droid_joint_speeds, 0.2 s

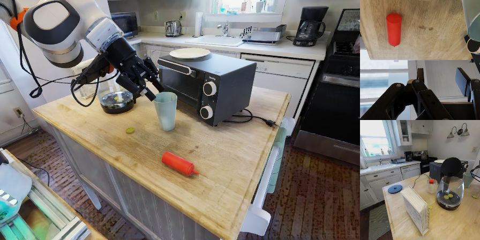R joints -87 -44 75 -163 12 169 65, 385 -249 189, 15 -66 -74, 99 13 9, 48. Camera 33 -565 399, 69 47 -55, 54 -84 -4

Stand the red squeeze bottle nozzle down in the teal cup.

[-0.47, 0.20, 0.32, -0.02, -0.02, 0.11, 0.07, 0.36]
